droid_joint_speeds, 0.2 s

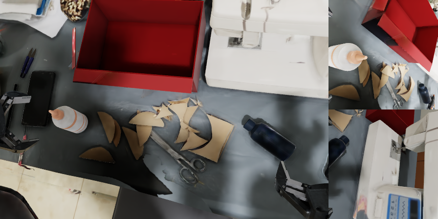R joints 54 -8 -42 -160 -21 52 34, 251 -328 163, 77 24 -59, 28 -96 -2, 107. L joints 68 43 38 -144 20 24 -48, 221 269 119, 37 -64 -68, -86 -50 1, 102. Camera 182 -169 713, 19 22 -96, 21 -96 -18

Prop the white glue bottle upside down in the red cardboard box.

[0.00, 0.00, 0.00, 0.00, 0.00, 0.00, 0.00, 0.00, -0.26, 0.26, -0.58, 0.09, -0.12, 0.04, 0.39, 0.11]
